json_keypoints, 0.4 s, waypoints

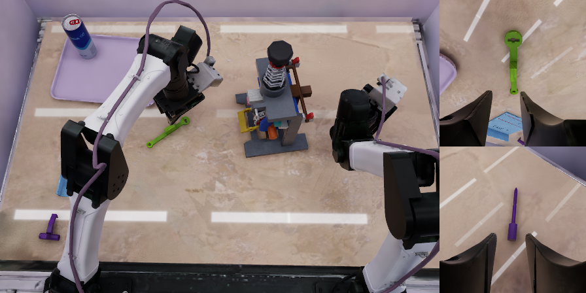R 452 -376 53, 66 -68 -32, -72 -70 -1, 36. L 420 140 73, 8 0 -100, -79 -61 -6, 33. Camera 1 -10 907, 37 3 -93, 2 -100 -2
{"right": {"points": [372.1, -295.2, 91.2, 472.0, -356.7, 53.5, 431.8, -396.0, 52.9]}, "left": {"points": [409.9, 140.9, 193.1, 398.8, 124.2, 71.8, 440.9, 156.4, 75.2]}}

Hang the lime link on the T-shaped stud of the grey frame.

{"right": {"points": [372.0, -295.2, 91.2, 471.7, -356.9, 53.5, 432.0, -395.7, 52.9]}, "left": {"points": [406.1, 141.7, 170.8, 386.0, 126.6, 50.5, 428.0, 159.7, 51.2]}}
